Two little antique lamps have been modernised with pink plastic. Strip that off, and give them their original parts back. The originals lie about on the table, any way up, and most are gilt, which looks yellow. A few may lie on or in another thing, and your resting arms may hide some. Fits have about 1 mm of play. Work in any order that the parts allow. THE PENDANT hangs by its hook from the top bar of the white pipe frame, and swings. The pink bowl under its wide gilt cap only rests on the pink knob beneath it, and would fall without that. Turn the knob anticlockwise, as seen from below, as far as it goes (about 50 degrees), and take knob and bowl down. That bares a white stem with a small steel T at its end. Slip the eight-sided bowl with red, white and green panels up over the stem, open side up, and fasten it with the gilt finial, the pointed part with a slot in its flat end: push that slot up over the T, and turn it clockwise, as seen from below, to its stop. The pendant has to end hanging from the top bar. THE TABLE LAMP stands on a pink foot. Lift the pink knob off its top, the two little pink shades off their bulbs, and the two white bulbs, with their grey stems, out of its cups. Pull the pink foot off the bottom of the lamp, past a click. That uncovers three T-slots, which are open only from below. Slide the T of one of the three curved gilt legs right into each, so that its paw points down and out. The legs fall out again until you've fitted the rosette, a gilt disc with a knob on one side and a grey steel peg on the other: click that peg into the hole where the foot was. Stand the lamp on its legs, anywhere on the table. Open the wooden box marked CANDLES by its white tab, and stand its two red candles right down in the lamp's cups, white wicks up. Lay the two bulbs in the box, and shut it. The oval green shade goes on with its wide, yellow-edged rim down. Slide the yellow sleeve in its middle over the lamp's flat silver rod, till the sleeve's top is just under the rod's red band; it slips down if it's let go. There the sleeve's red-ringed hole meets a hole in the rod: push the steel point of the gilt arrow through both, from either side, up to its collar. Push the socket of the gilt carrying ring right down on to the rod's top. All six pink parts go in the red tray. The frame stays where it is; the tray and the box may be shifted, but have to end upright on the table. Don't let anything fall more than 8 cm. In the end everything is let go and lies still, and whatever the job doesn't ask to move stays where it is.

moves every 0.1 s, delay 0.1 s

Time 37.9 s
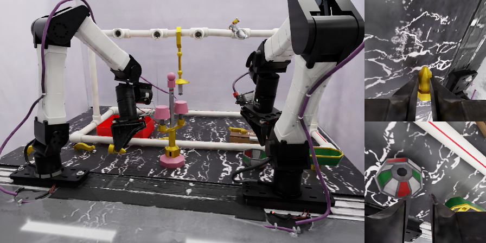C518 R561578441498597525588490546030 L452587446516589456505455411019

L505494485492500497490
L505493486492500497490
L505494487493500497490
L504495490495500498490
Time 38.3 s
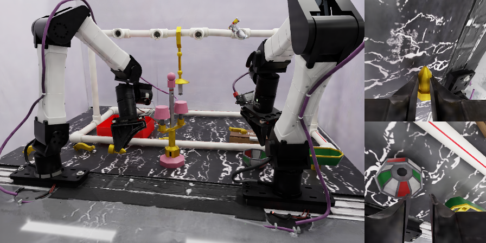C518 R561578441498597525588490546030 L453586444517587453503452412019

L503497494497500499490
L501499497
hold
hold
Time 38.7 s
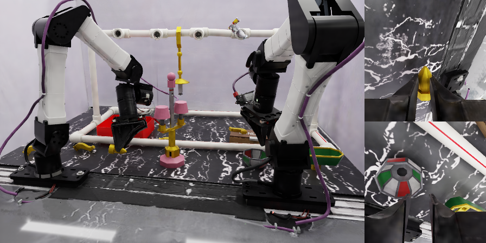C518 R561578441498597525588490546030 L454585442518585450502449414019

hold
L499506501500499500490
L499509501
L499512501499499499490
L499511501
L499512500
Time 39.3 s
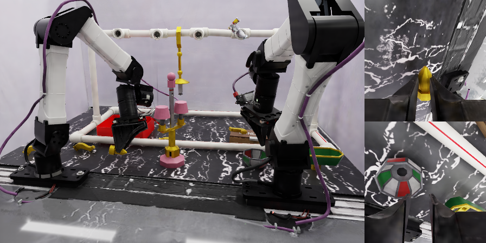C518 R561578441498597525588490546030 L454586442518584449503448415019

L497513499
L497515499499499499490
L496516499
L497513499
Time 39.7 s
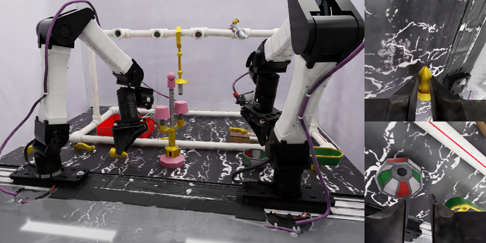C518 R561578441498597525588490546030 L454589442518584448502447415019

L497509500
L497506500
L497505500
L496505500
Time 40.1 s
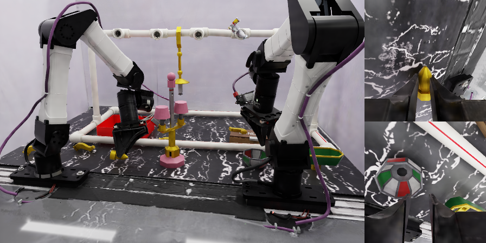C518 R561578441498597525588490546030 L454590442518583448502447415019

L496505500
L496504500
L498503501
hold
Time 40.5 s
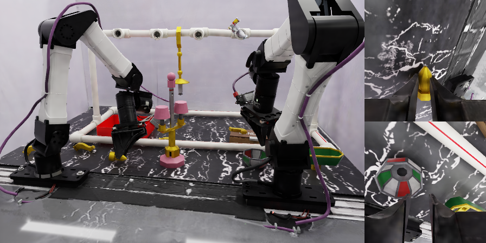C518 R561578441498597525588490546030 L453591441519583448502447415019

hold
hold
L499499500500500500514
L499499500499500500510
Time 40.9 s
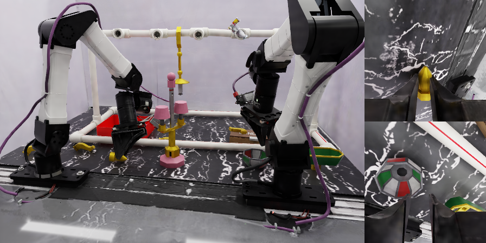C518 R561578441498597525588490546030 L453592442519583448502447415019

L499499500499500500509
hold
hold
hold
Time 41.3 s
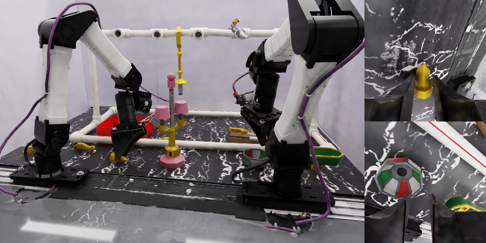C518 R561578441498597525588490546030 L453592442520583448502447415029

hold
hold
hold
hold
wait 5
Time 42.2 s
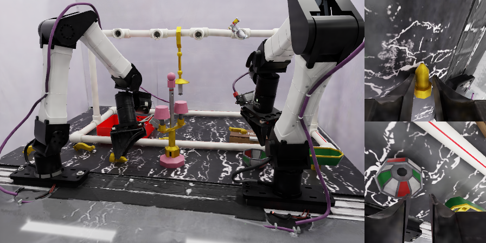C518 R561578441498597525588490546030 L453591441519583447502446416029

R500507500495499500500 L500493505
R501513500491499499500 L498487509
R501513500491499499500 L498486509
R502511503492499499500 L497486509
R502506507494498500500 L496488506
